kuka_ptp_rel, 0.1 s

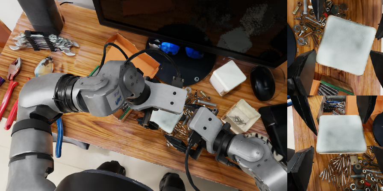R joints -31 -75 34 -33 60 22 26, 231 -51 101, 24 82 -52, 96 -29 -1, 78. L joints -79 41 -47 -25 -30 85 -57, 242 -6 108, -1 -49 -87, -100 0 2, 69. Camera 110 -4 669, 27 8 -96, 28 -96 0

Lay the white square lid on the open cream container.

R: PTP_REL {A1 0.14, A2 -0.17, A3 -0.10, A4 0.05, A5 0.06, A6 -0.08, A7 0.10}
R: GRIP(75.3)
L: GRIP(28.3)
